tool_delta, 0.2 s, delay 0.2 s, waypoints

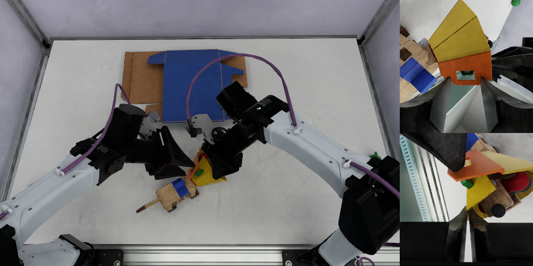R 29 737 230, -62 74 -27, 18 47 86, 2. L -46 724 246, 75 63 18, 59 -77 25, 40. Camera 869, -1 91 42, 100 1 0

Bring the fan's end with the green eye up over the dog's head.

R503502500499500498498 L490502512504508488501
